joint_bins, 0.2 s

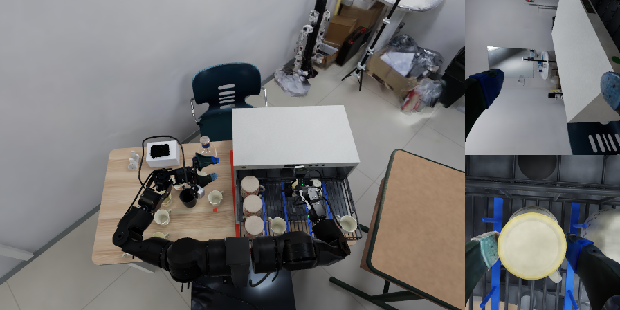R joints 7 47 -15 89 47 -9 -52, 332 -274 129, 52 0 -85, 1 -100 1, 55. L joints -54 -61 53 95 20 -12 -49, 321 60 387, 24 -96 -15, -12 12 -99, 91. Camera -129 16 1263, 50 -2 -87, -7 -100 -2

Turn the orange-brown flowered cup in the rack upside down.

129 128 128 127 128 129 128 40 128 128 128 128 128 128 128 254
